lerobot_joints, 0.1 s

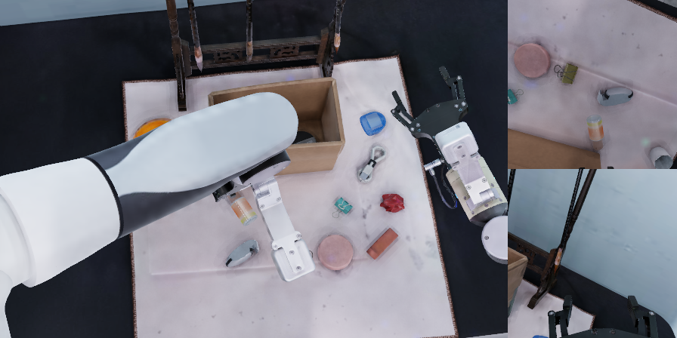R joints 13 34 -25 -81 14 -8 -2, 604 -225 147, 95 31 -3, 30 -88 38, 69. L joints -104 11 123 -77 -9 -4 -63, 471 53 116, 12 5 -99, -40 92 0, 28. Camera 170 48 999, 35 -1 -94, -4 -100 0
{"right_j1.pos": 12.9, "right_j2.pos": 34.5, "right_j3.pos": -24.6, "right_j4.pos": -81.0, "right_j5.pos": 13.7, "right_j6.pos": -8.1, "right_j7.pos": -2.2, "right_grip.pos": 100, "left_j1.pos": -103.5, "left_j2.pos": 10.8, "left_j3.pos": 123.3, "left_j4.pos": -77.0, "left_j5.pos": -8.5, "left_j6.pos": -3.8, "left_j7.pos": -63.0, "left_grip.pos": 40}

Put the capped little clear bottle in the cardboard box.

{"right_j1.pos": 12.9, "right_j2.pos": 34.5, "right_j3.pos": -24.6, "right_j4.pos": -81.0, "right_j5.pos": 13.7, "right_j6.pos": -8.1, "right_j7.pos": -2.2, "right_grip.pos": 100, "left_j1.pos": -101.4, "left_j2.pos": 10.3, "left_j3.pos": 124.1, "left_j4.pos": -76.6, "left_j5.pos": -8.2, "left_j6.pos": -1.1, "left_j7.pos": -61.7, "left_grip.pos": 40}
